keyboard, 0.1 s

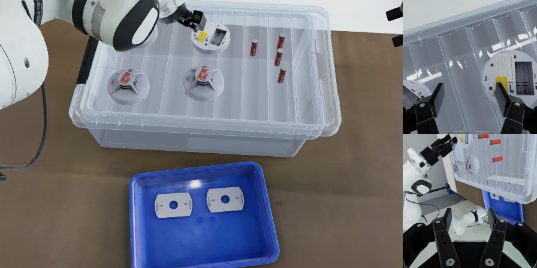R 337 494 497, -86 50 1, 49 85 -17, 60. L -53 662 686, 19 87 46, 92 0 -39, 73. Camera 910, -1 87 50, 100 1 0

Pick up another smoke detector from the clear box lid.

R> x1 L> d9 f2 x1
